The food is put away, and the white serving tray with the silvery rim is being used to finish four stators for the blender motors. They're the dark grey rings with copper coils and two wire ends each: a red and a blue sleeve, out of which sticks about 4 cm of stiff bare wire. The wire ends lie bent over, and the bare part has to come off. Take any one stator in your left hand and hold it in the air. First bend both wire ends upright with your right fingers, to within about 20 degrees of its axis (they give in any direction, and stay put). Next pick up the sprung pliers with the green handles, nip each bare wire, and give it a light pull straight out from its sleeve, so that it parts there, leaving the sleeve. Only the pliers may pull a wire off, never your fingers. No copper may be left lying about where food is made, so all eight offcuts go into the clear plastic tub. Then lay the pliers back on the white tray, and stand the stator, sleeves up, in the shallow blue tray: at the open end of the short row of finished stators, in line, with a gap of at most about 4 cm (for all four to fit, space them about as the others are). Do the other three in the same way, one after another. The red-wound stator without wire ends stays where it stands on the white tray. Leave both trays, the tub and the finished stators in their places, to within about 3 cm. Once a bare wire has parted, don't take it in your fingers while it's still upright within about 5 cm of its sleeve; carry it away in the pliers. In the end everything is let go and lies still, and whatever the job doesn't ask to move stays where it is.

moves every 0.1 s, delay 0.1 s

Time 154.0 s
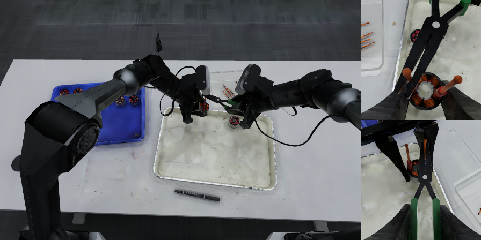C561 R535641338438572531546501589029 L518654344562579498498499400034

R501480499
R501474500
R500477499
R500483498
R500490497
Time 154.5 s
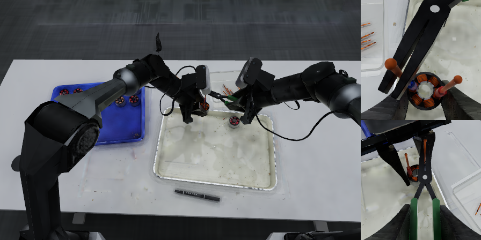C561 R535637339438573531546502589029 L518654344562579498498499400034

R500493496
R500493496
R500493495
R501494496
R501496498
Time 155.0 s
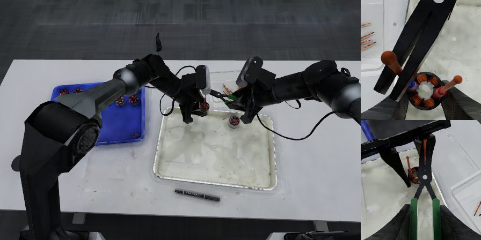C561 R535635339438572531546502589029 L518654344562579498498499400034

R501498499
hold
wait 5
R508502502500501498490
R516504503500502496490
R526508512497506493490
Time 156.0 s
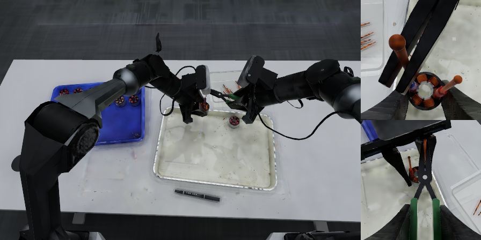C561 R536635339439573531546501589029 L518654344562579498498499400034

R531511520494509491490
R526510519494509492490
R526517520491510491490
R527521523490511490490
R524520521490510491490
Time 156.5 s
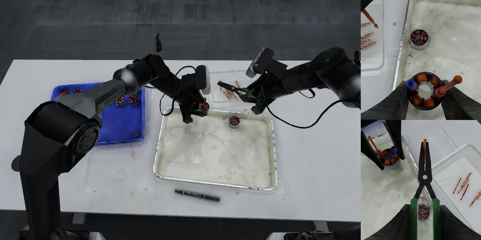C561 R547637346451581532555500584029 L518654344562579498498499400034

R525524521490511491490
R526527521489511490490
R522525518490509492490
R523528518489510491490
R523531519489511490490
